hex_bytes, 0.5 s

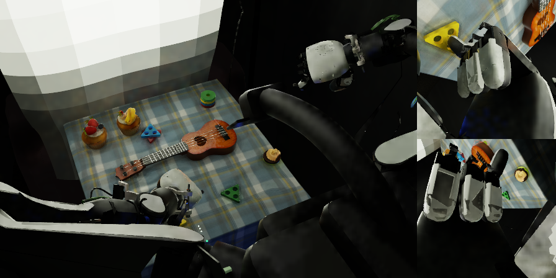R 283 703 855, -1 100 0, 100 1 -3, 58, tips 40 116 72, 44 37 85, 26 79 3, 39 82 -12, 57 74 -22. L -93 826 519, -8 98 -16, 42 18 89, 38, tips 23 -104 81, 23 -44 87, 19 -76 14, 35 -75 4, 52 -75 -7. Camera 857, 0 73 69, 100 0 0

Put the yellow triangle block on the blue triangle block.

80080080080080080059380080080080080080080080080080080080080080080080B75A7CE9C37F47C3952800800800800800800800800800800800800800800800
